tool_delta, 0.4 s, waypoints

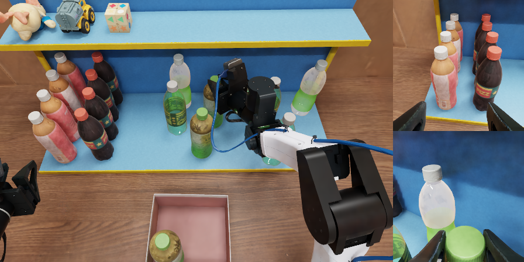R 47 532 531, -54 14 83, 84 1 55, 32. L -354 465 231, -10 29 95, 99 0 10, 50. Camera 741, -1 83 56, 100 1 0

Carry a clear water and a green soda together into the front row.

R517513442494500501519 L515632579483489506500
